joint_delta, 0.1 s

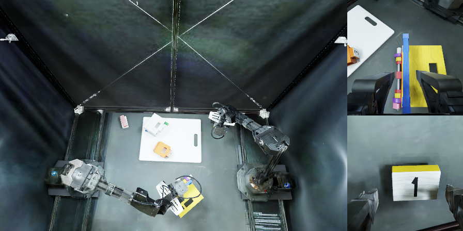R joints -62 15 21 1 53 -133, 337 -289 35, 1 0 -100, 31 95 0, 58. L joints -20 18 -4 37 60 -75, -72 -36 171, 39 -47 -79, -78 -63 -1, 38. Camera -177 10 1254, 42 -2 -91, 2 -100 3

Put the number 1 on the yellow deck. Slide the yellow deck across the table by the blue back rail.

R506514508499483502501 L513515499504484499501
